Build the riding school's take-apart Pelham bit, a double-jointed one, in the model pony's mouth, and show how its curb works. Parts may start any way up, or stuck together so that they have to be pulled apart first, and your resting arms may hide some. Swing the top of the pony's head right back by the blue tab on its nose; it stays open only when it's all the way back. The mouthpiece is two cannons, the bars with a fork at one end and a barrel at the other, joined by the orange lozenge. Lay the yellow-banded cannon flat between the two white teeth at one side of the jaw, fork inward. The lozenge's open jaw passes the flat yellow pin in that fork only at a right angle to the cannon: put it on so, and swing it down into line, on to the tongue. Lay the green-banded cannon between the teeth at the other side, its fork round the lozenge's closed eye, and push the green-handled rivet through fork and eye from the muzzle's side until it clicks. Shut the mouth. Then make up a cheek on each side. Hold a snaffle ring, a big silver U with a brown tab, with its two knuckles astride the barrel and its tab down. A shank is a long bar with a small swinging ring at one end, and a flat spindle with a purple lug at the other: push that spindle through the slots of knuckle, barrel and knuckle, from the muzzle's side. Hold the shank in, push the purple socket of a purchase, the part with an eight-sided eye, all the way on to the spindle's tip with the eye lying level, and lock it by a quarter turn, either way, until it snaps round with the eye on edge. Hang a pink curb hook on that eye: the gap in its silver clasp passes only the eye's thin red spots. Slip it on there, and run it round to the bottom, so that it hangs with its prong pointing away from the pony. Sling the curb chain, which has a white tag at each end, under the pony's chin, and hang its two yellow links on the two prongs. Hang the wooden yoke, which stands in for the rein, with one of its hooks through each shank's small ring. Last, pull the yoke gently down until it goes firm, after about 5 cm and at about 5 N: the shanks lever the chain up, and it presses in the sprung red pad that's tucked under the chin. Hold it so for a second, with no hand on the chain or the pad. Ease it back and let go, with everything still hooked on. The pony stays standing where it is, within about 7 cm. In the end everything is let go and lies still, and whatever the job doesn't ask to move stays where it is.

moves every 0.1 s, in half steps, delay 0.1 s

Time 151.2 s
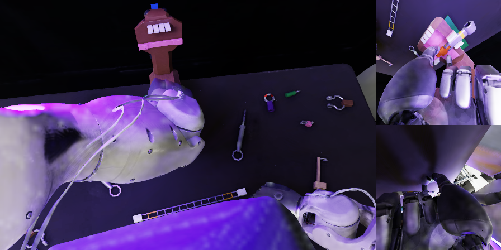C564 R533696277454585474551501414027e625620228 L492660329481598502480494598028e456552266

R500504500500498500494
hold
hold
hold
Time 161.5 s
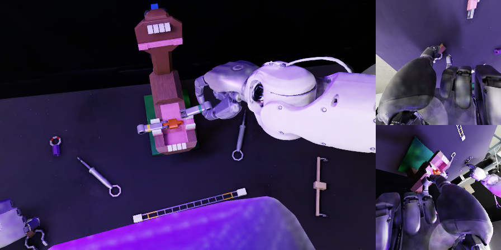C564 R510648332465594496515501401015e601571275 L403690276481596520572500570029e401564244

R498508502
R498506502
R496506499
R496506499
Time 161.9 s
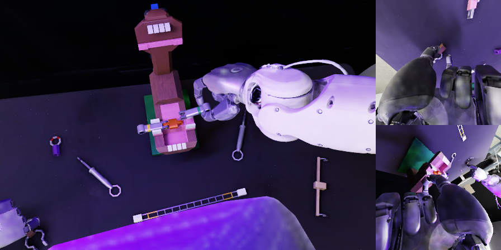C564 R510649332465594496515501401015e600572275 L403690276481596520572500570029e401564244

R498506500
R498506500
R498506502e491492504
R498506502e489492504
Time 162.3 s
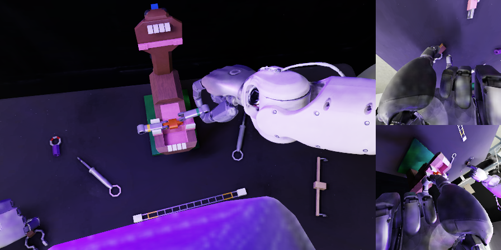C564 R509651332465594496515501401015e599573276 L403690276481596520572500570029e401564244

R496504499
R496506499
R498506502
R498504500
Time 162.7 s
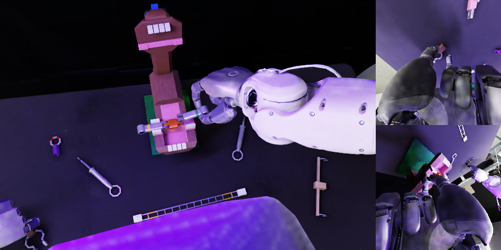C564 R509652332465594496515501401015e598572276 L403690276481596520572500570029e401564244

R498502500
hold
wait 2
R500504500500500498490
R500506500
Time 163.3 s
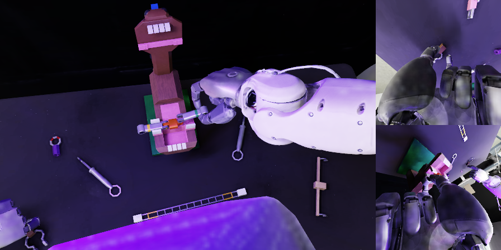C564 R508653332465594496515501401015e597572277 L403690276481596520572500570029e401564244

R500506498501500496490
R500506498
R498506500500502498490
R498506500
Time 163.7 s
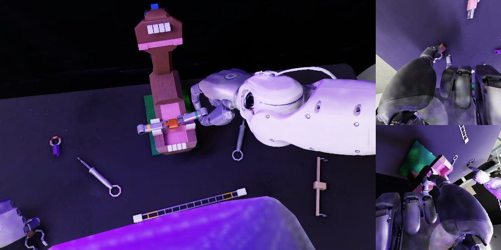C564 R508654332467594496515501401015e597572277 L403690276481596520572500570029e401564244

R500506500
R500508500
R500508500e491492504
R500504500e491490502
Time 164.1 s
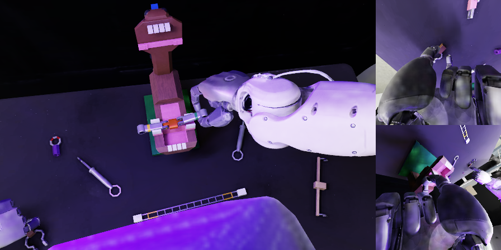C564 R508656332468595496514501401015e596573278 L403690276481596520572500570029e401564244

R500502500
R500506500
R500504500
hold
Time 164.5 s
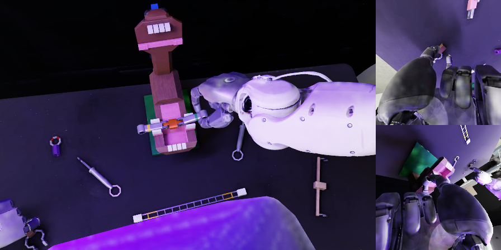C564 R508657332468595497514501401015e595572278 L403690276481596520572500570029e401564244

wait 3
R500504500499500504490
R500506500498500510490
R502504500498500508490
R502504500498500508490
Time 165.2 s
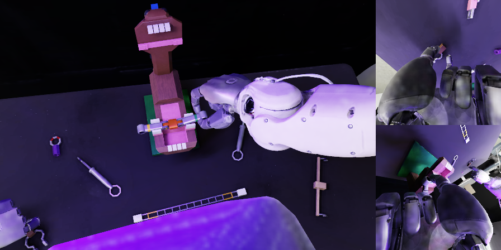C564 R508658332464593496515501401015e596573278 L403690276481596520572500570029e401564244

R500506500498500510490
R502508500498502510490
R502504500498500508490
R502504500498500508490
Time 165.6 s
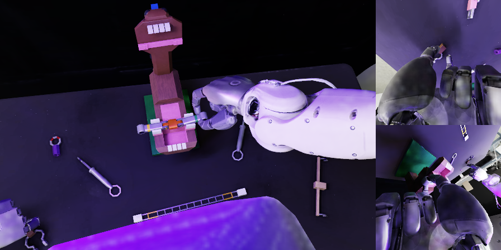C564 R508659332458590495515501401015e597576278 L403690276481596520572500570029e401564244

R502506500498500510490
R502508500497500512490
R500506500498502508490
R502504500498502508490
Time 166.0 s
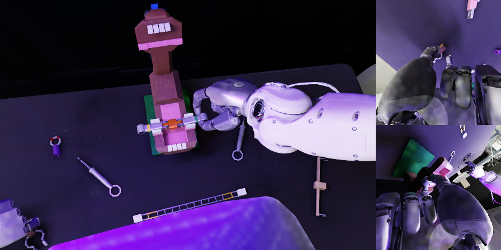C564 R509660332451587494515501401015e599579277 L403690276481596520572500570029e401564244

R502506500498500510490
R502508500497500512490
R502506500498500508490
hold
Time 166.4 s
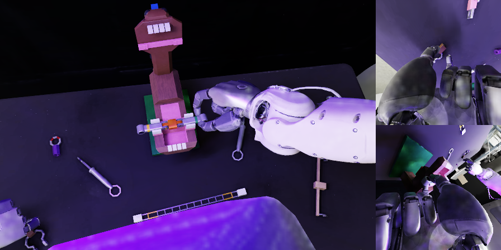C564 R508661332445583493515501401015e600581277 L403690276481596520572500570029e401564244

hold
R500500500
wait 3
R502500500500500500515
R500500500500500500515
R500500500500500500510
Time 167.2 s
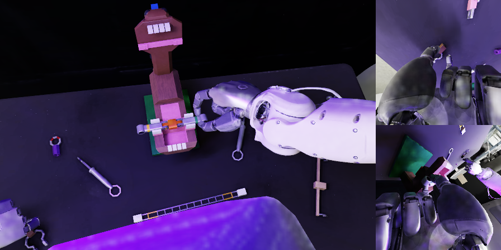C564 R509661332445583493515501401020e600582277 L403690276481596520572500570029e401564244

hold
hold
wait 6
R500464500
R500426500
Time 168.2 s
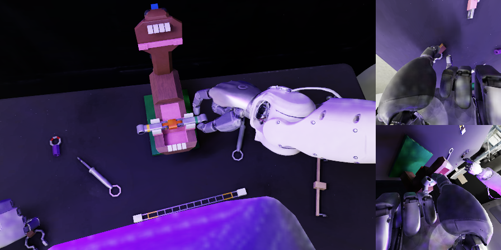C564 R509661332445583493515501401026e600582277 L403690276481596520572500570029e401564244

R502408502
R502404502
R500444502
R500488502
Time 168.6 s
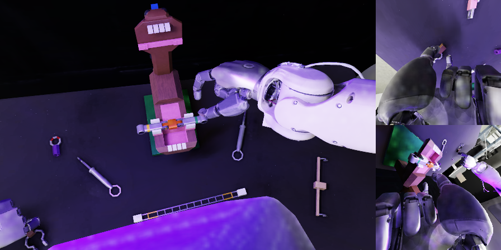C564 R508642332445583492515501401026e605573272 L403690276481596520572500570029e401564244

R502502500
R500500500
R505504505502500498500e500502502
R517518524506498493500e497508505
R533536546511498486500e492516510
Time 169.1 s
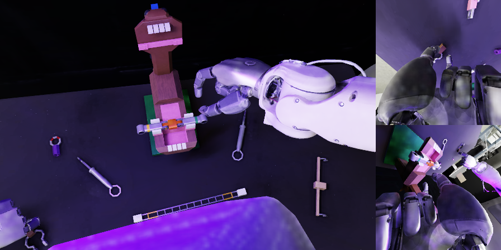C564 R509642333445583493515502401026e605573272 L403690276481596520572500570029e401564244

R548554562515496479500e487524514
R566570574517494471500e484530517
R583582577516494463500e482536519
R598590575515494458500e480540516
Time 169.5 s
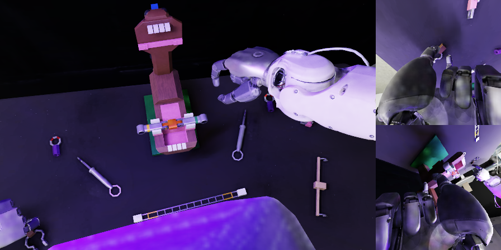C564 R523655348463593503520511403026e602579275 L403690276481596520572500570029e401564244

R612594569514494456500e480544516
R624594562511494451500e479546514
R628588550507494450500e479546512
R625578537502496453500e482544508
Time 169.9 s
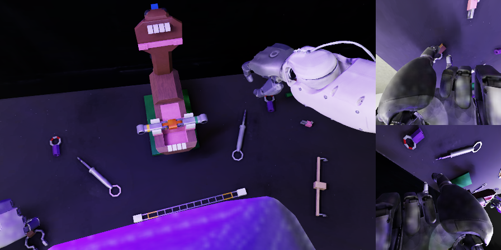C564 R549675363498599511529511405026e598588278 L403690276481596520572500570029e401564244

R615566525501496457500e482540506
R597550515499496465500e487532503
R574536508498498473500e489526502
R542520503499500484500e494516501
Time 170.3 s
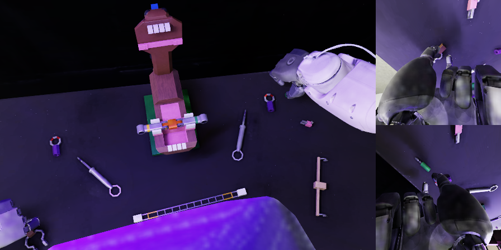C564 R571687369526596512533503406026e595596279 L403690276481596520572500570029e401564244

R512506501e498504500
hold
hold
hold
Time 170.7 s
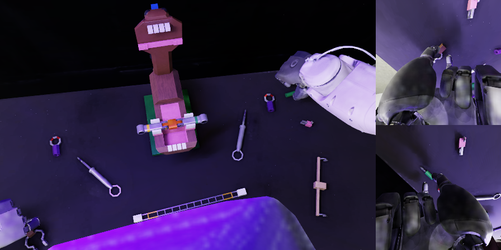C564 R577690369532594512533501406026e594598279 L403690276481596520572500570029e401564244

hold
R500502500
R500506500
R498508500
R498508502
R500506502
R498506500
